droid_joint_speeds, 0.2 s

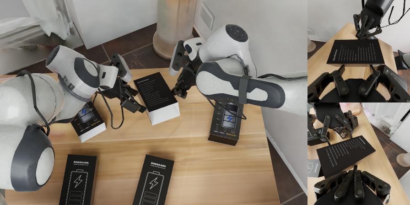R joints 133 -48 -116 -113 -26 139 -49, 597 -90 128, 0 43 -90, 96 -24 -12, 0. L joints -3 25 -12 -116 -55 132 91, 561 26 123, -7 -69 -72, -87 -31 38, 87. Camera -31 -9 1274, 46 -1 -89, -2 -100 0

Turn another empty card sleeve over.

[-0.08, 0.10, 0.15, 0.02, 0.08, -0.12, 0.00, 1.00, 0.25, 0.14, -0.03, 0.18, -0.25, -0.60, -0.16, 0.00]
